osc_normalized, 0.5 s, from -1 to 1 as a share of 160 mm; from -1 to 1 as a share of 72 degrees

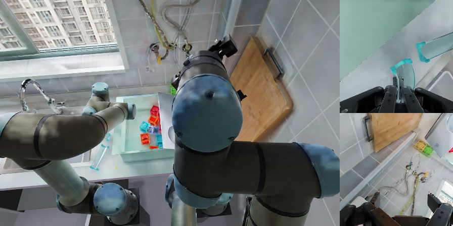R 200 -124 921, 84 -18 -51, -18 79 -58, 88. L 402 320 233, -21 20 -96, -70 65 29, 5. Camera -171 -22 1266, 54 -3 -84, -9 -100 -2

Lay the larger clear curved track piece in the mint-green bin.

[0.000, 0.000, 0.000, 0.000, 0.000, 0.000, -1.00, -0.001, 0.026, 0.236, 0.000, 0.000, 0.000, 1.00]
